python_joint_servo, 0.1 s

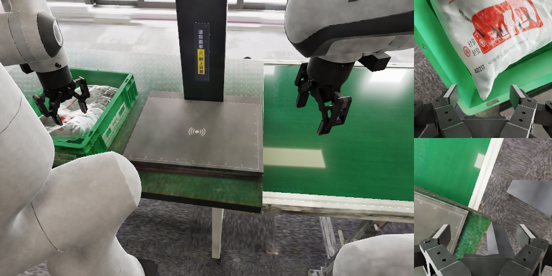R joints 12 -36 6 -153 4 118 35, 331 -139 284, 0 0 -100, -91 -42 0, 85. L joints 42 -6 -9 -144 2 134 -75, 362 496 171, -9 0 -100, 88 -48 -7, 67. Camera -134 1 671, 68 13 -72, 18 -98 -1
right.servo_j([0.206, -0.623, 0.111, -2.677, 0.070, 2.052, 0.614])
right.gripper.move(0.085)
left.servo_j([0.728, -0.100, -0.152, -2.508, 0.043, 2.337, -1.313])
left.gripper.move(0.067)

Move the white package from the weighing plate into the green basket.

left.servo_j([0.721, -0.222, -0.132, -2.496, -0.015, 2.239, -1.257])
left.gripper.move(0.081)
